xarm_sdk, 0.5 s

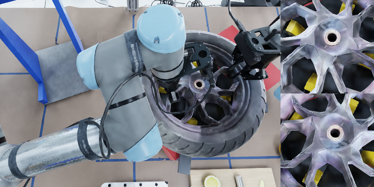R 469 -339 260, -5 20 -98, 97 24 0, 30. L 416 -122 259, 4 -20 -98, -98 -20 0, 29. Camera 211 -19 794, 33 -2 -94, -3 -100 1
right.set_servo_cartesian([468.5, -339.0, 259.7, -179.9, -11.7, 103.9])
right.set_gripper_position(288)
left.set_servo_cartesian([416.4, -122.4, 259.0, 179.9, -11.7, -78.3])
left.set_gripper_position(284)

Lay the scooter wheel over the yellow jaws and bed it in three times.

right.set_servo_cartesian([429.0, -342.5, 258.0, -180.0, -11.7, 83.8])
right.set_gripper_position(283)
left.set_servo_cartesian([443.8, -119.2, 258.0, 179.9, -11.7, -91.5])
left.set_gripper_position(279)
